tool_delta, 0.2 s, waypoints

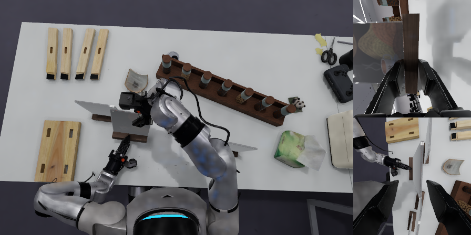R -85 577 126, -49 87 -9, 9 16 98, 50. L -142 784 80, 38 21 90, -15 97 -17, 24. Camera 849, 5 98 20, 100 -5 0

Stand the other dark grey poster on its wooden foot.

R501500497500501501501 L501498498501500499476
